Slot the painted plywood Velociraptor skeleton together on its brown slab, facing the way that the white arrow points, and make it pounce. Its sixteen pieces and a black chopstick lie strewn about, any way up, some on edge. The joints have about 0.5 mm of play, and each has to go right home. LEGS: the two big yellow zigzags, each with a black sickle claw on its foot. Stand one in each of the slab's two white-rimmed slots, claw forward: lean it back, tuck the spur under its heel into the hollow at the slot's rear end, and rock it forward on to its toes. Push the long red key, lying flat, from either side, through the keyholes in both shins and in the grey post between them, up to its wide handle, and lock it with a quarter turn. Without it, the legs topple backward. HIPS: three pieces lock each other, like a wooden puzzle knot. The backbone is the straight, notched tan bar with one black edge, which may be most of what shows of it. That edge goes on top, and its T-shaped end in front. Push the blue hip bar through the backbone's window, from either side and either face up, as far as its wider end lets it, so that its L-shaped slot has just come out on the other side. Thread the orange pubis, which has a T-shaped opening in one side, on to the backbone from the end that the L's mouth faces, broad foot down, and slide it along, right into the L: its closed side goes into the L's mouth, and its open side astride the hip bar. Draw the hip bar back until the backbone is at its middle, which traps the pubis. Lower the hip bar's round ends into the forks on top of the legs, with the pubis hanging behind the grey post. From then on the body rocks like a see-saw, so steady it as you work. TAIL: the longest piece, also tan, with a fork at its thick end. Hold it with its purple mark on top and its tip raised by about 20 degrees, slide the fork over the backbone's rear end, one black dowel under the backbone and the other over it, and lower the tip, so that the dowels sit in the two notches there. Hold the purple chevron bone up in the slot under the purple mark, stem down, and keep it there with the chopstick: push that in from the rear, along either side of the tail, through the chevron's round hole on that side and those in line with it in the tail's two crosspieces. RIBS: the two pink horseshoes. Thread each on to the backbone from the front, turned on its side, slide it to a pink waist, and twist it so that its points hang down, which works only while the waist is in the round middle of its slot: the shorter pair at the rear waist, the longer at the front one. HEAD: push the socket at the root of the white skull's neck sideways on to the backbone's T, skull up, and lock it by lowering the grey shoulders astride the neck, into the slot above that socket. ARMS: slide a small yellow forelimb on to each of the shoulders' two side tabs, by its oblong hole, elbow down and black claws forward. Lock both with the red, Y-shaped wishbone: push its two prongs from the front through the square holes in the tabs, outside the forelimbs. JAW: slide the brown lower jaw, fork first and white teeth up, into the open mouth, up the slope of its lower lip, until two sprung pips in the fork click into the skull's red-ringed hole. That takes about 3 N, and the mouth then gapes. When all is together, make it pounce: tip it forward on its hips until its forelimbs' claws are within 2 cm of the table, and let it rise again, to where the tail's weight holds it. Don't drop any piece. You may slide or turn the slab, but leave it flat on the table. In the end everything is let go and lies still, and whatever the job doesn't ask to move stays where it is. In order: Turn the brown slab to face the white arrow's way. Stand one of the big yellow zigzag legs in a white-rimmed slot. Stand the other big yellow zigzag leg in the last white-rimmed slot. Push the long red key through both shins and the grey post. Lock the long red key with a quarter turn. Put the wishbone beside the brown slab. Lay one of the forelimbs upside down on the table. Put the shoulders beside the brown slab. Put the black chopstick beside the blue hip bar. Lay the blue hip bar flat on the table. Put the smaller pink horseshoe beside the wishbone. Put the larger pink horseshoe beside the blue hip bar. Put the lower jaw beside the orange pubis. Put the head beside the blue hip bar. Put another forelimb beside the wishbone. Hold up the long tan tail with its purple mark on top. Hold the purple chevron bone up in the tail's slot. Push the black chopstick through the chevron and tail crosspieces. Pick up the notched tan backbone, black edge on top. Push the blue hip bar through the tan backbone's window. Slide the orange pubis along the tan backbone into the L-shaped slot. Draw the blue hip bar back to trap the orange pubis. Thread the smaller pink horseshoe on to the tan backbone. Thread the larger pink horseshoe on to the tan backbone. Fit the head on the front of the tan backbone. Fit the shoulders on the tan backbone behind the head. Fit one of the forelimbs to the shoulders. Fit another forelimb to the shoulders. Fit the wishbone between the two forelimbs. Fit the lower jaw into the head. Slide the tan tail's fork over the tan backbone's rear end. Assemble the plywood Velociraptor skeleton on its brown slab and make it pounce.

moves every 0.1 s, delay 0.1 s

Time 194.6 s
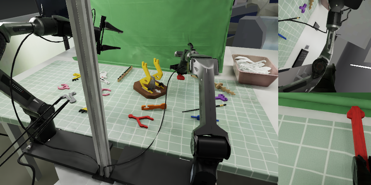C533 R562623499501574567599507491012 L481552430595526518517410541057

R486447508511503504490 L501484505499491494500
R486448506511503505490 L501487505499491494500
R485446505511503506490 L501490504498489494500
R482439504512503507490 L501491505497488494500
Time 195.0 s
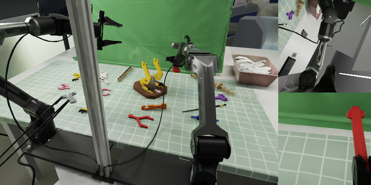C533 R556611501498569572599513490011 L482547432594520529507410543057

R486447504511503506490 L500493504498490495500
R482447502510503507490 L500495505498490496500
R481446500510503508490 L500497505497489497500
R478440499511503509490 L500497506497488497500
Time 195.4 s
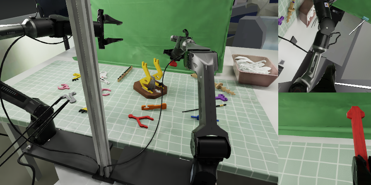C533 R551601501496565576597520488011 L482545434590516539497411545057

R483446499511502507490 L499499506498490498500
R481448496510503508490 L499496505499491496500
R478449494509503509490 L500492504500491494500
R474447491508504512490 L501490504501490493500
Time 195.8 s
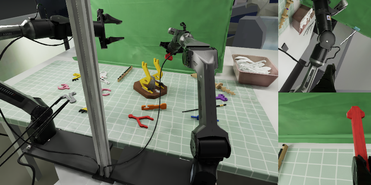C533 R543590500492561579595529487011 L482544435586514549488412547057

R480454493508503509490 L500491504501492494500
R478457489506502510490 L500495505500492495500
R475459486505502511490 L500499505500491495500
R472457483504503513490 L501501505499490494500
